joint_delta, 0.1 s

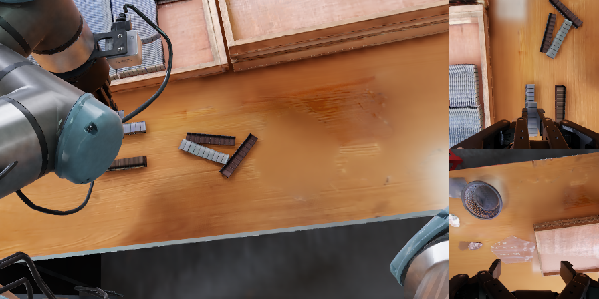R joints 46 -127 112 -96 -70 -41, 374 -361 412, 48 1 -88, -2 100 0, 88. L joints 59 -101 140 -130 -90 -129, 348 257 66, 0 0 -100, -99 -14 0, 17. Camera 7 5 713, 39 10 -91, 4 -100 -9

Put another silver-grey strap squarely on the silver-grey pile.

R500500500500500500501 L480532507460500481490
